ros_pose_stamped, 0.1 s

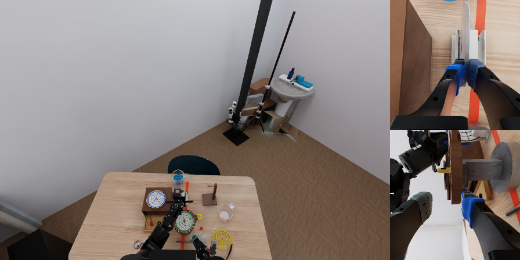R 184 -69 124, 85 52 -7, -6 -4 -100, 35. L 413 28 105, 64 3 -77, 5 -100 0, 4. Camera -54 -70 1204, 71 1 -71, 2 -100 1
right_pose: {position: {x: 0.1844, y: -0.0686, z: 0.1236}, orientation: {x: -0.640, y: 0.357, z: -0.332, w: 0.594}}
right_gripper: {position: 0.0349}
left_pose: {position: {x: 0.4131, y: 0.0283, z: 0.1048}, orientation: {x: -0.941, y: -0.024, z: -0.338, w: 0.007}}
left_gripper: {position: 0.0038}

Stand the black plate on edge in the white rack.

right_pose: {position: {x: 0.1844, y: -0.0687, z: 0.1233}, orientation: {x: -0.640, y: 0.357, z: -0.332, w: 0.594}}
right_gripper: {position: 0.0356}
left_pose: {position: {x: 0.4132, y: 0.0277, z: 0.1054}, orientation: {x: -0.940, y: -0.020, z: -0.341, w: 0.009}}
left_gripper: {position: 0.0164}
